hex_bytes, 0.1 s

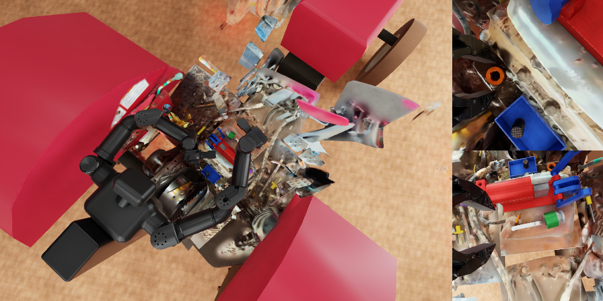R 139 1345 228, -4 100 -6, 78 6 62, 65. L -185 1552 179, 0 100 0, 7 0 -100, 56. Camera 1586, 0 99 15, 100 0 0

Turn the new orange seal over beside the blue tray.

8008008008008008005C58027F082580D80580373A
